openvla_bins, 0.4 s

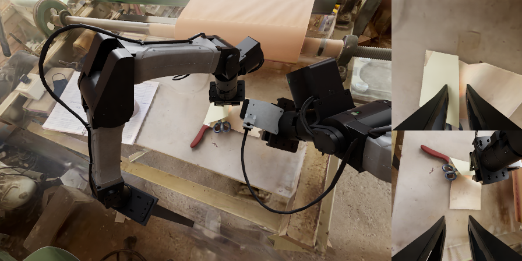R 171 -12 483, -20 -3 98, 25 -97 2, 36. L 106 -92 650, 18 26 95, 98 0 -19, 30. Camera 571, -20 -49 -85

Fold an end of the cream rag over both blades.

128 128 128 128 128 128 93 126 119 117 131 128 128 77
